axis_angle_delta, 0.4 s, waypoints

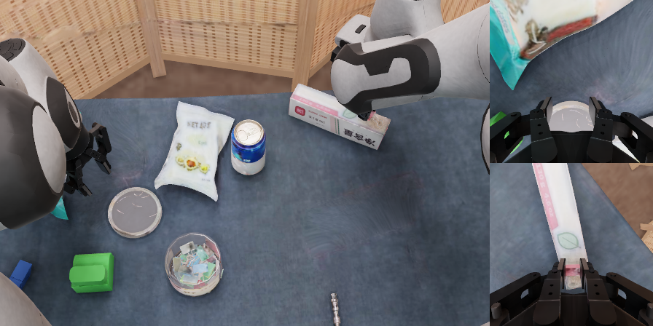R 541 -206 101, 3 0 -100, 74 -67 3, 18. L 431 311 63, -12 -17 -98, 81 -59 1, 46. Camera -51 50 1017, 47 -2 -88, -4 -100 0

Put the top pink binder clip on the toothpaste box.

right position: 0.2 -0.2 -1.1; rotation: -0.04 -0.99 0.10 0.4; gripper: 0.8
left rotation: 0.59 -0.78 0.21 0.1
